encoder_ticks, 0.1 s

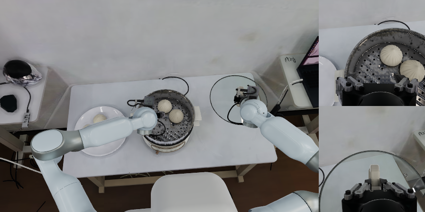R joints 42 19 -82 104 125 -19 50, 607 -405 309, 69 -18 -71, -25 -97 0, 20. L joints -30 -59 74 -99 -141 17 -63, 574 36 239, 49 -7 -87, -14 -99 0, 90. Camera 0 18 1390, 47 -2 -88, -8 -100 -2
2522,2267,1111,3233,3474,1828,2618,20,1709,1375,2885,920,443,2244,1333,90

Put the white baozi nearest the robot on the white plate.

2522,2267,1111,3233,3474,1828,2618,0,1713,1319,2877,946,431,2232,1317,90
